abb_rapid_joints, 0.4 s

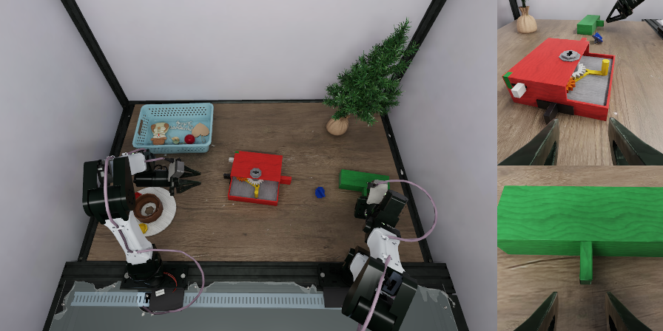R joints -31 52 10 -1 -16 -14, 240 -394 47, 74 -12 -66, -17 -99 -1, 34. L joints 9 108 57 -52 77 104, 297 185 114, 10 -97 -23, -99 -11 0, 35. Camera -168 -8 952, 52 2 -85, 0 -100 -2
T_ROB_R: MoveAbsJ [-30.8,51.5,10.0,-1.4,-16.0,-14.2], vmax, fine, tool0;
T_ROB_R: g_MoveTo 33.8;
T_ROB_L: MoveAbsJ [8.5,108.4,56.9,-52.2,77.3,103.8], vmax, fine, tool0;
T_ROB_L: g_MoveTo 34.9;

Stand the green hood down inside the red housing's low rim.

T_ROB_R: MoveAbsJ [-31.1,51.5,9.8,-0.2,-16.2,-14.2], vmax, fine, tool0;
T_ROB_R: g_MoveTo 33.6;
T_ROB_L: g_MoveTo 35.1;
